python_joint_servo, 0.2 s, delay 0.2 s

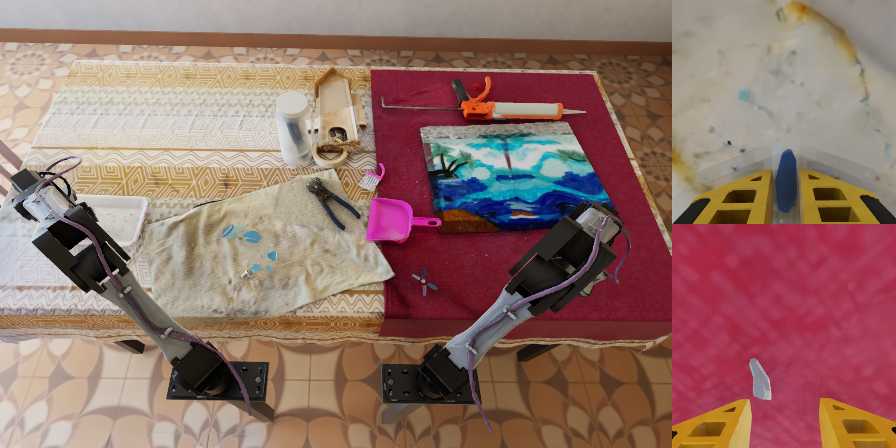R joints -49 122 89 -60 0 78, 255 -521 29, -3 4 -100, -79 61 5, 31. L joints 49 143 119 -49 4 13, 369 637 14, 25 17 -95, 57 -82 0, 9. Camera -148 -16 955, 50 0 -87, 1 -100 1
right.servo_j([-0.851, 2.136, 1.556, -1.042, -0.002, 1.368])
right.gripper.move(0.031)
left.servo_j([0.861, 2.494, 2.079, -0.853, 0.077, 0.234])
left.gripper.move(0.009)

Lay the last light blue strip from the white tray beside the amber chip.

right.servo_j([-0.865, 2.119, 1.566, -0.998, 0.006, 1.364])
right.gripper.move(0.032)
left.servo_j([0.862, 2.496, 2.082, -0.864, 0.081, 0.236])
left.gripper.move(0.000)
